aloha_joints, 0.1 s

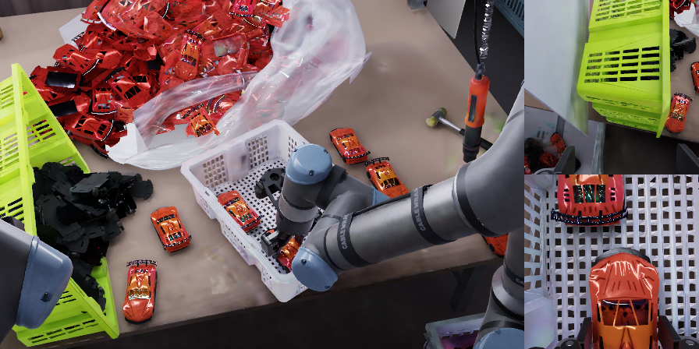R joints -55 -101 -131 -29 86 25, 467 -163 30, 17 3 -99, 17 -98 0, 61. L joints -44 -52 -111 -85 70 41, 373 363 425, 49 0 -87, 1 -100 0, 87. Camera -219 214 1095, 62 -29 -73, -42 -91 0
[-0.768, -0.916, -1.933, -1.486, 1.215, 0.720, 1.00, -0.954, -1.764, -2.282, -0.514, 1.497, 0.428, 0.69]

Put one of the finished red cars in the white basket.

[-0.768, -0.916, -1.933, -1.486, 1.215, 0.720, 1.00, -1.056, -1.801, -2.196, -0.629, 1.688, 0.339, 0.83]
